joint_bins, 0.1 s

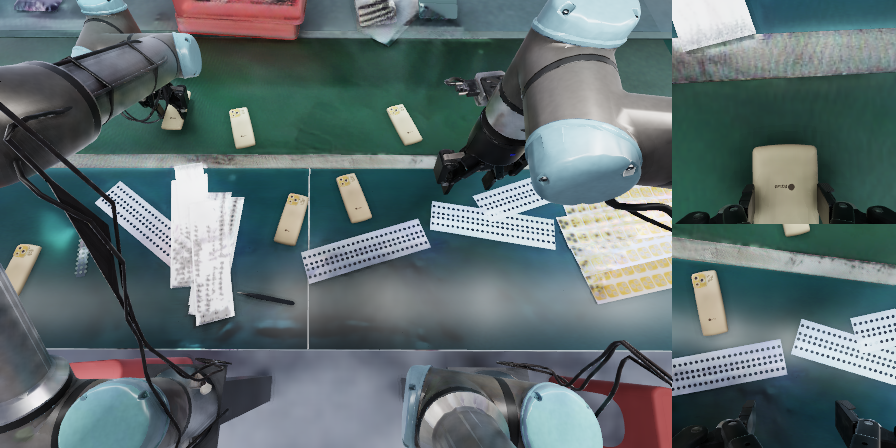R joints 82 -108 118 -99 -90 -195, 368 -220 255, 0 0 -100, 13 -99 0, 67. L joints 91 -49 80 -121 -90 3, 707 451 35, -1 0 -100, 4 100 0, 53. Camera 75 1 766, 39 0 -92, 1 -100 0

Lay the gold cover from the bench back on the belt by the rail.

128 128 128 128 128 128 197 128 129 128 127 128 128 41
